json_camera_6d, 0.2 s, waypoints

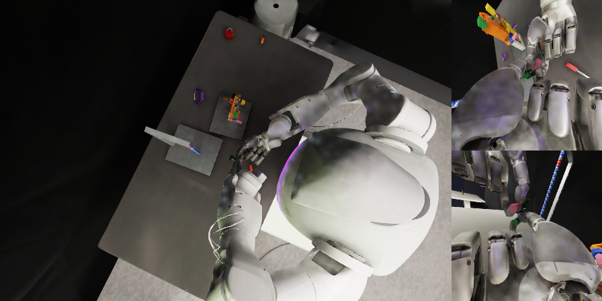R 42 35 962, -73 53 -44, -3 -67 -74, 10, tips -47 -78 195, -46 -94 195, -29 -70 100, -9 -76 95, 8 -85 85. L 54 34 931, 30 -71 64, -8 65 76, 9, tips -41 88 189, -41 105 190, -23 78 97, -4 79 90, 17 85 83. Camera 1089, 0 -9 -100
{"right": {"position": [0.042, 0.035, 0.962], "rotation": [0.688, 0.524, -0.502, -0.033, -0.668, -0.743], "gripper": 0.010, "thumb": [-0.047, -0.078, 0.195], "index": [-0.046, -0.094, 0.195], "middle": [-0.029, -0.070, 0.100], "ring": [-0.009, -0.076, 0.095], "little": [0.008, -0.085, 0.085]}, "left": {"position": [0.054, 0.034, 0.931], "rotation": [0.950, 0.280, -0.136, -0.081, 0.645, 0.760], "gripper": 0.009, "thumb": [-0.041, 0.088, 0.189], "index": [-0.041, 0.105, 0.190], "middle": [-0.023, 0.078, 0.097], "ring": [-0.004, 0.079, 0.090], "little": [0.017, 0.085, 0.083]}}

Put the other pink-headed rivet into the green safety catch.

{"right": {"position": [0.042, 0.035, 0.962], "rotation": [0.688, 0.536, -0.489, -0.024, -0.656, -0.754], "gripper": 0.000, "thumb": [-0.047, -0.078, 0.195], "index": [-0.046, -0.094, 0.195], "middle": [-0.029, -0.070, 0.100], "ring": [-0.009, -0.076, 0.095], "little": [0.008, -0.085, 0.085]}, "left": {"position": [0.053, 0.034, 0.931], "rotation": [0.948, 0.286, -0.140, -0.081, 0.640, 0.764], "gripper": 0.000, "thumb": [-0.041, 0.087, 0.190], "index": [-0.041, 0.105, 0.190], "middle": [-0.023, 0.078, 0.097], "ring": [-0.004, 0.079, 0.090], "little": [0.017, 0.085, 0.083]}}
